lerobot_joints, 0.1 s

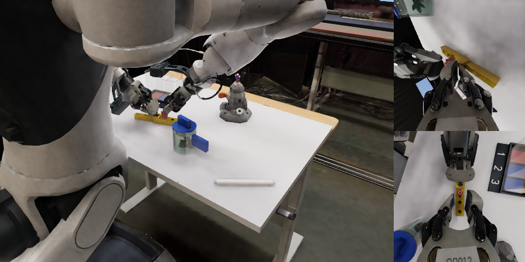R joints 0 -69 -38 -83 -27 -39 4, 356 44 53, -24 63 -74, 94 35 -1, 25. L joints 3 -48 52 -108 111 10 -6, 340 87 33, 26 -68 -69, -24 64 -73, 0. Camera -253 -539 490, 67 52 -53, 61 -79 0
{"right_j1.pos": -0.4, "right_j2.pos": -69.3, "right_j3.pos": -38.3, "right_j4.pos": -82.5, "right_j5.pos": -27.4, "right_j6.pos": -39.1, "right_j7.pos": 3.6, "right_grip.pos": 20, "left_j1.pos": 2.9, "left_j2.pos": -48.1, "left_j3.pos": 52.5, "left_j4.pos": -108.2, "left_j5.pos": 110.5, "left_j6.pos": 9.5, "left_j7.pos": -6.3, "left_grip.pos": 0}

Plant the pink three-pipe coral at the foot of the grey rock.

{"right_j1.pos": -1.3, "right_j2.pos": -70.1, "right_j3.pos": -38.3, "right_j4.pos": -81.9, "right_j5.pos": -27.6, "right_j6.pos": -38.4, "right_j7.pos": 3.7, "right_grip.pos": 21, "left_j1.pos": 3.2, "left_j2.pos": -48.1, "left_j3.pos": 53.2, "left_j4.pos": -107.9, "left_j5.pos": 110.3, "left_j6.pos": 8.8, "left_j7.pos": -6.3, "left_grip.pos": 0}
